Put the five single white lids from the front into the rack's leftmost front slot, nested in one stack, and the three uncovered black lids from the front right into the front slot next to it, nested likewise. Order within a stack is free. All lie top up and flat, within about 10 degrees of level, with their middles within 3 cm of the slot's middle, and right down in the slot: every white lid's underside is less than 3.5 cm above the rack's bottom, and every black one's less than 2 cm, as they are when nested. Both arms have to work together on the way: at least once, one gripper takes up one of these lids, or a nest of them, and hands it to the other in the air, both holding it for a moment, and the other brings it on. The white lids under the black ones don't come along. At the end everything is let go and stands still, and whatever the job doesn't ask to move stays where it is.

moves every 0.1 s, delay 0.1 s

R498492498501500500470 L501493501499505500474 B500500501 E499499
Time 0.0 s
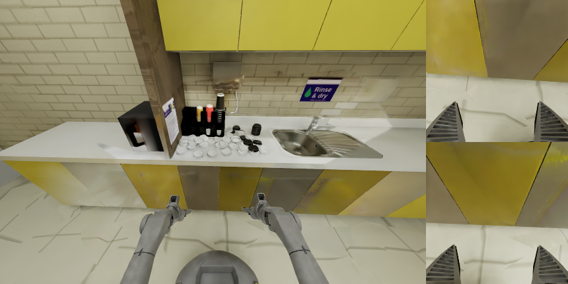C537 R566712348501585552600499500119e555611226 L449716347499586551600499504118e438611228 E500536

R496484496503500500470 L501486503499509501474
R492471490505499500487 L501468508498519502489
R489461486507499500500 L502454511497528503500
R490457484508499500500 L495443515497533505500
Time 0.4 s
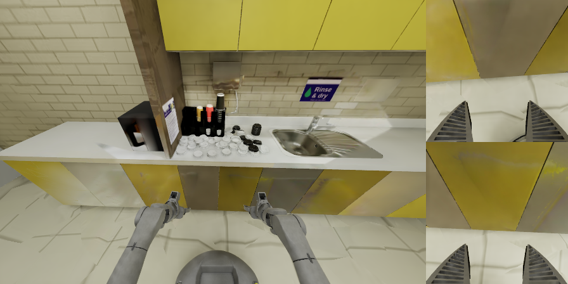C537 R564701346500581559600500501088e554609218 L453705349512587547597499478091e425606235 E500536

R489458483508499500500 L493440516497535506500
R490457484508499500500 L490438518498536506500
R490456484507500500500 L489437520498536506500
R490456484507500500500 L489434523498535507500
